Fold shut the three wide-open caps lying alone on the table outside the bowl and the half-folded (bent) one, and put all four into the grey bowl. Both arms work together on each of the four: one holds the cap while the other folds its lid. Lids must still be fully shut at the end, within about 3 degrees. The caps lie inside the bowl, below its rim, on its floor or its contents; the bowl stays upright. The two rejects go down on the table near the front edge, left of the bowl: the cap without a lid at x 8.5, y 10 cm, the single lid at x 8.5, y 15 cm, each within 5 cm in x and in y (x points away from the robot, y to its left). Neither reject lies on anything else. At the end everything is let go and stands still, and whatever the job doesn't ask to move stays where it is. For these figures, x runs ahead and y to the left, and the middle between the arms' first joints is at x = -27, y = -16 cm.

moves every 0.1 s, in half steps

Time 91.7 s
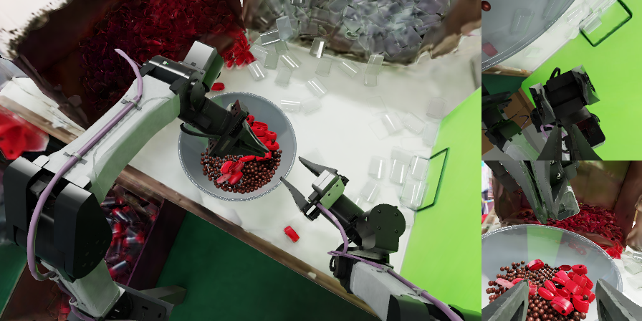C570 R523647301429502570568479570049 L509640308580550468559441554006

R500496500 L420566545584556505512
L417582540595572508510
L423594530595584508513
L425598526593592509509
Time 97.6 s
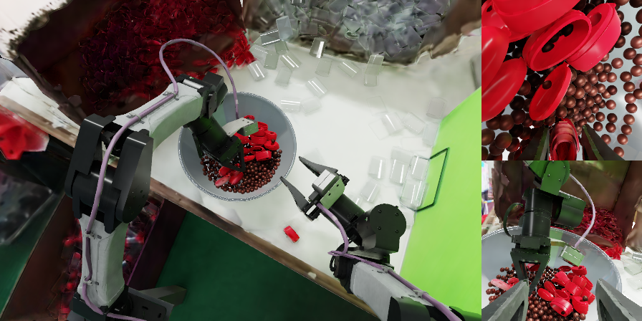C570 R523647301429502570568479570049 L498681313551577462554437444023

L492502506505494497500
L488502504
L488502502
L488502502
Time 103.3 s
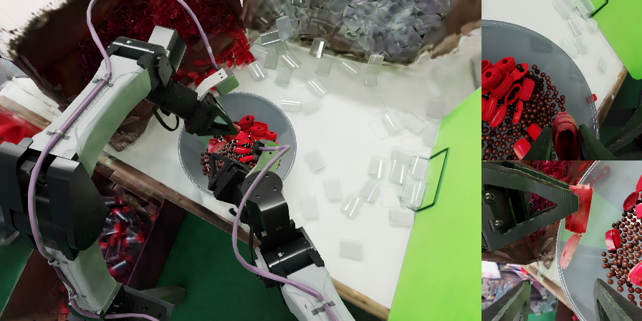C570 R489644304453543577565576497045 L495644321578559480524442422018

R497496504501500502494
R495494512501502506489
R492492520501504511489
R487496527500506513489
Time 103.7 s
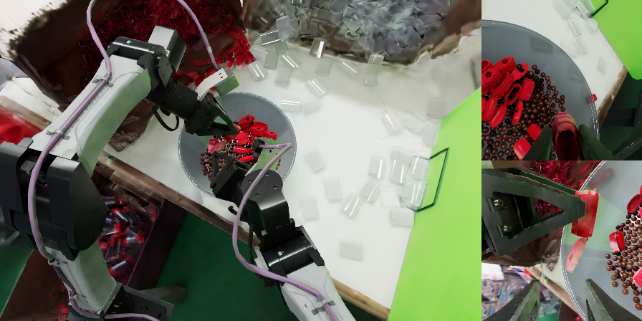C570 R488642306453541578562578497030 L495644321578559480524442422018

R484502533499506514489
R476516544498506510489
R472522553499504507489
R474526550500502504489
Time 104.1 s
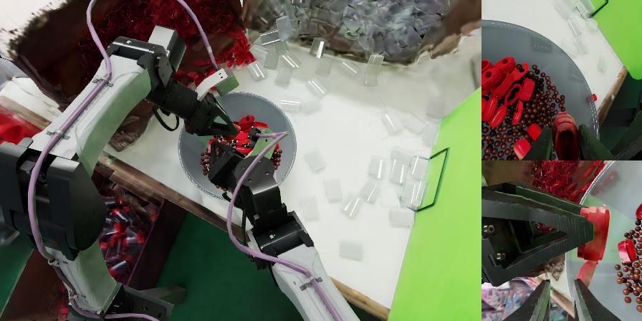C570 R486644312453540579559580494014 L495644321578559480524442422018

R477526537501500502491
R489532513501500502493
R501540497501500502495
R515550490
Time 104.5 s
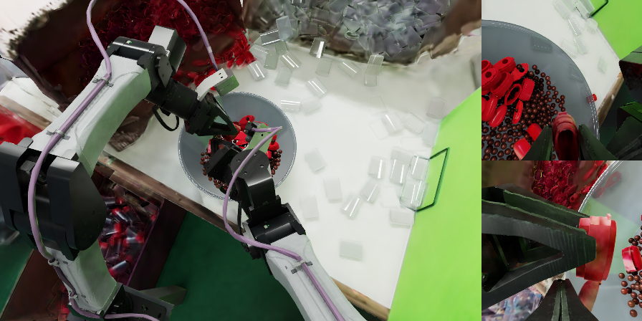C570 R484646315453539579558581495000 L495644321578559480524442422018

R528566485
R540560495
R550550505
R554534517
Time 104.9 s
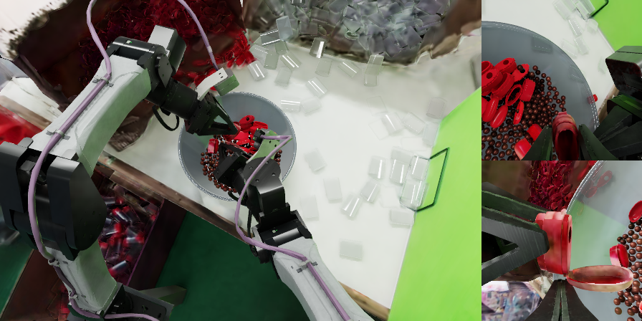C570 R489650315452537579556582496000 L495644321578559480524443422018

R555528523
R551520527494502494500 L498500496
R549508537494504494500 L496502493
R539502536494508494500 L496502488492500502500
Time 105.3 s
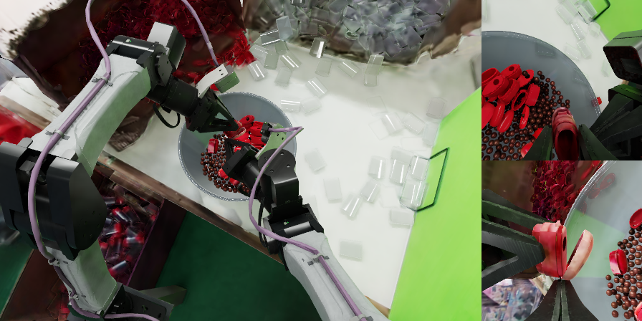C570 R491649316447537576556583498000 L495643323579559483523445420018

R530498531496510493500 L496506484490500503500
R528498528501514493500 L497506481490500503500
R528494528503514494500 L497506481490500503500
R528494528504514495500 L499506480490500503500
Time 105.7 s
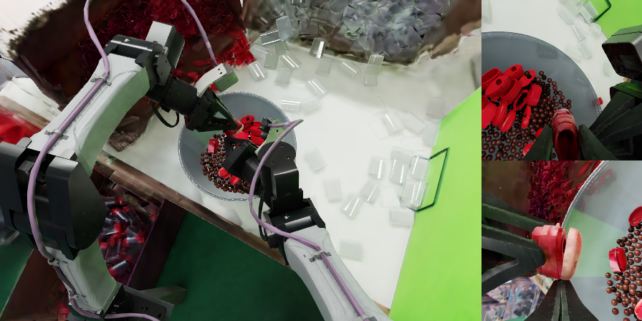C570 R491648317447541574556583495000 L495643324579559483524445420018

R530494527506514494500 L499506480490500503500
R530494527506514494500 L498504483490500503500
R534492530509514495500 L498502488492500502500
R545498526511516494500 L498500488494500501500
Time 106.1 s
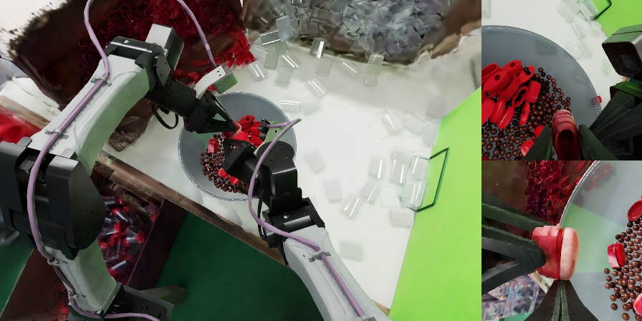C570 R490649316446542573557582494000 L494644323579559482524444421018

R558506519511516494500 L499498489
R568500500511516494500 L502498490
R579492483511518494500 L501496493
R584480476511520494500 L503496496
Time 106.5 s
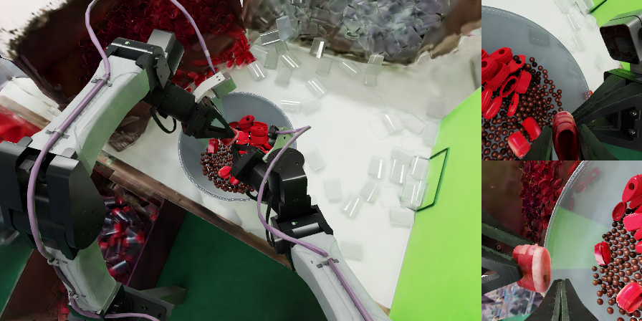C570 R497650314450543575557582492000 L493645318577559476526437427018

R563468469512512498500 L508494514512500496500
R526478473508502498500 L511490533522500495500
R509498482 L510490536524500494500
R501512488 L510490536524500494500
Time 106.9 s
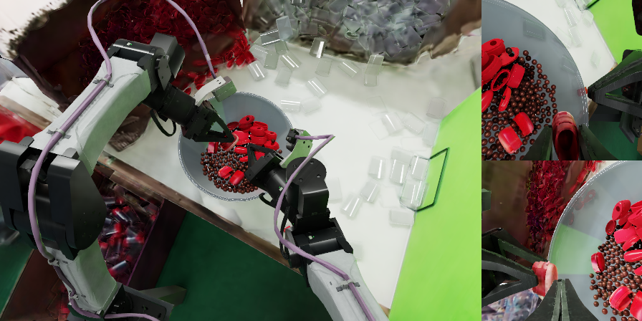C570 R503645312453539579557582494000 L493645317577559475526436428018

R500516491 L509490534522500495500
R499516489 L507490530520500494500
R500516491 L506490524516500496500
R500514491 L504492516512500496500
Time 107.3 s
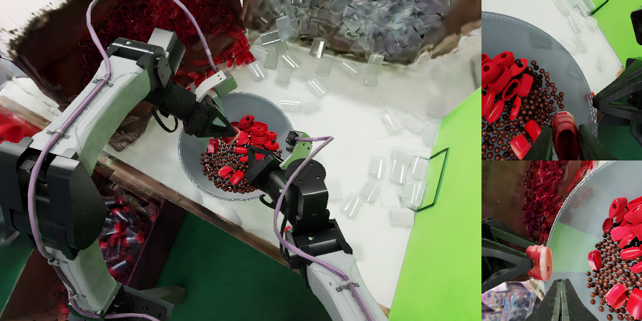C570 R503647311453540579558581493000 L494644321578559479525441424018

R500506496 L502494508506500499500
L499496503
hold
R498496501
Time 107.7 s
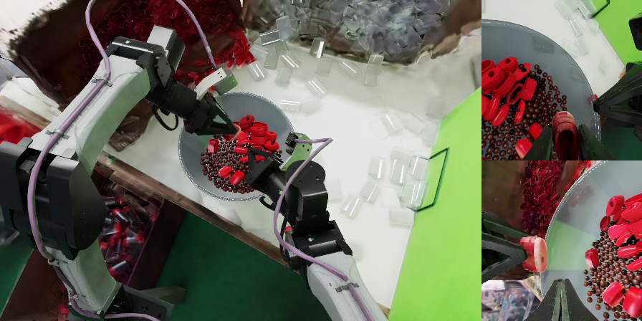C570 R503647310453540579558581493000 L494644322578559481525442422018

hold
hold
hold
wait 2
R513486482503502496500 L483508502498500508500
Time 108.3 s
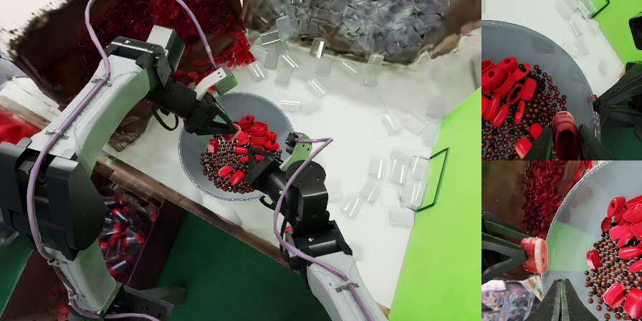C570 R503647310453540579558581494000 L494643321578559481525442422018

R529470464503504494500 L469516505498498517500
R559434432513512477500 L455558508497496549500
R585406412518520461500 L440602511493492581500
R604398397518528448500 L451640510488490606500
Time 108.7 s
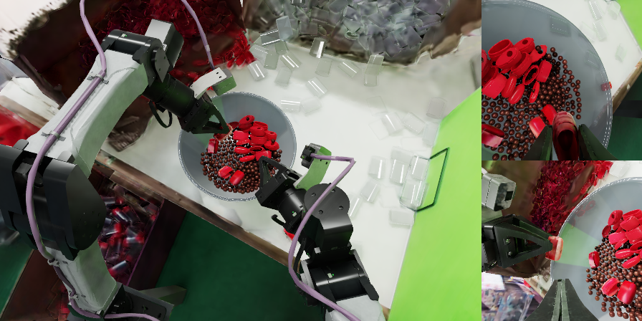C570 R510632299459534585565576501000 L490647323565574484537450422018

R615406396513534439500 L467668506484486619500
R622428397502538431500 L481666499483488604500
R625442398493540427500 L479650495487486586500
R625432399489542424500 L469612501492486557500
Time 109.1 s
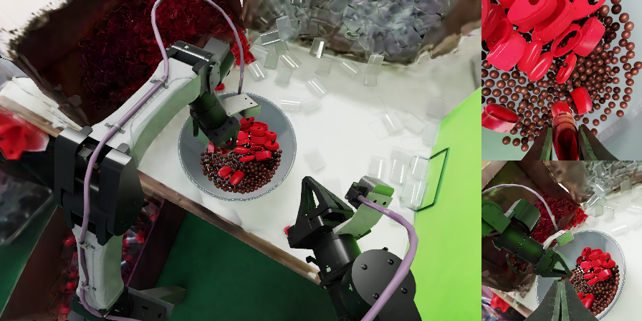C570 R526612283483530594584555498000 L492667321527594479556467424018

R628420396487542425500 L467584506496488536500
R629418393483542425500 L474566507498490522500
R630422390478544425500 L482566500497494515500
R617436397473540433500 L485560497495496512500
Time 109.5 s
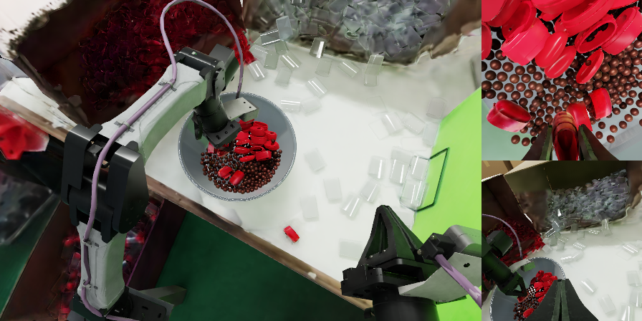C570 R544591267512526596595525482000 L490672323520596482562473426018

R605444403473534440500 L486552496494498510500
R574474431473524458500 L486546496494498510515
R545500456474514473500 L487544493492498511515
R520520478479506486500 L486544491492498511510
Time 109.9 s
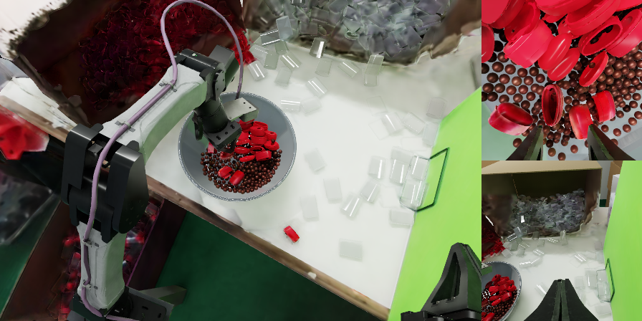C570 R555583257528527592595504469000 L490672323520596482562474426032

R511518487485504492500 L485544492492498511500
R508510494489504497500 L487540493491498509500
R506506494493502499500 L491528496494498506500
R504504495496504500500 L496512497
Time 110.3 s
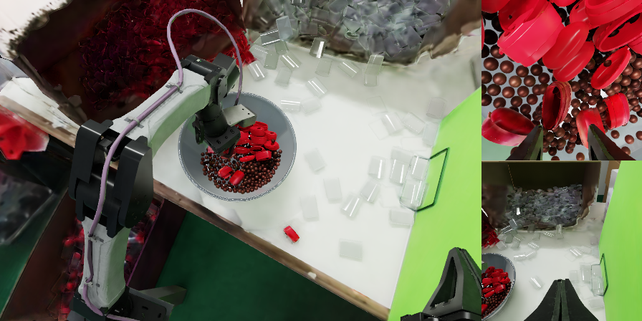C570 R555585256530530591595501469000 L488678322516596479564474428032

R504500495
L501494502
R504498500 L501494502
R503502501 L501494502
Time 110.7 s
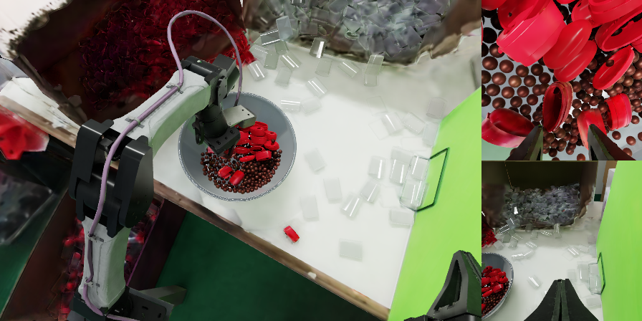C570 R556585256531531590595500468000 L488679322516596479564474428032

R503504501 L500494500
L501494502
L501494502
L500494500
L500494500
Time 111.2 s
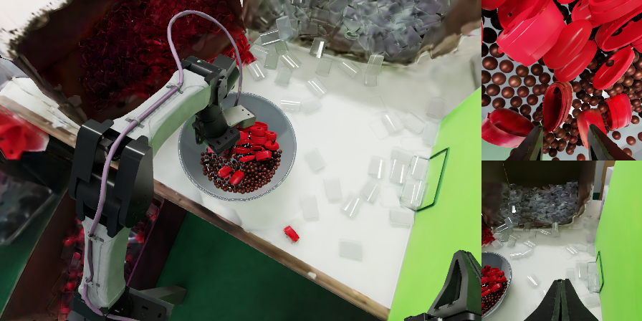C570 R556585256531532589594500467000 L488679322516596479564474428032

L500494500
L505480497502502499500
L510466493502504499500
L528434472506524499500
L545404458511544499500
